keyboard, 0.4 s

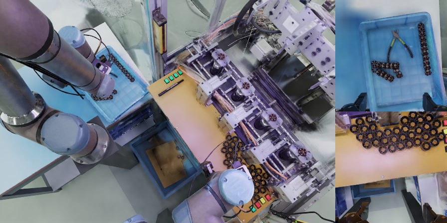R 153 824 -22, 0 100 0, 41 0 -91, 88. L -320 913 441, -4 100 4, 84 1 54, 88. Camera 1178, 0 96 28, 100 0 0

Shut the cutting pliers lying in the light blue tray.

L> a2 f33 w40 k1 q3 x1
